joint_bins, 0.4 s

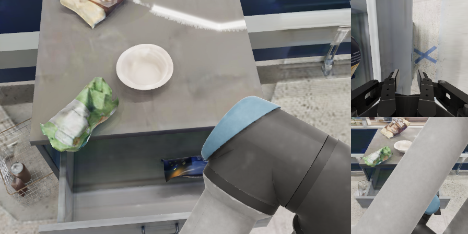R joints -222 -32 151 -227 -76 52, 380 -84 -136, 38 -2 -93, -92 4 -38, 32. Camera 118 16 929, 50 -7 -86, -13 -99 0

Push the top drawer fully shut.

137 123 117 142 125 137 95
